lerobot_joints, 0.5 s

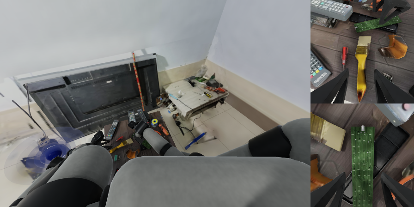R joints 9 -20 -41 -70 -44 63 -26, 422 156 50, 18 23 -96, 81 -59 1, 54. L joints 39 60 19 -100 21 -13 -54, 352 338 97, 46 -64 -61, -81 -58 0, 40. Torso joints 360. Base. Camera 63 59 755, 70 0 -71, 0 -100 1
{"right_j1.pos": 8.9, "right_j2.pos": -19.6, "right_j3.pos": -40.8, "right_j4.pos": -70.2, "right_j5.pos": -43.7, "right_j6.pos": 62.8, "right_j7.pos": -25.9, "right_grip.pos": 60, "left_j1.pos": 39.3, "left_j2.pos": 60.0, "left_j3.pos": 18.8, "left_j4.pos": -99.9, "left_j5.pos": 21.2, "left_j6.pos": -13.3, "left_j7.pos": -53.9, "left_grip.pos": 44, "t1.pos": 360.0, "forward.pos": 0.0, "left.pos": 0.0, "turn_left.pos": 0.0}

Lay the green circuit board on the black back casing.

{"right_j1.pos": 6.2, "right_j2.pos": -15.8, "right_j3.pos": -47.3, "right_j4.pos": -82.2, "right_j5.pos": -42.2, "right_j6.pos": 73.9, "right_j7.pos": -29.9, "right_grip.pos": 61, "left_j1.pos": 39.3, "left_j2.pos": 60.0, "left_j3.pos": 18.8, "left_j4.pos": -99.9, "left_j5.pos": 21.2, "left_j6.pos": -13.3, "left_j7.pos": -53.9, "left_grip.pos": 46, "t1.pos": 360.0, "forward.pos": 0.0, "left.pos": 0.0, "turn_left.pos": 0.0}
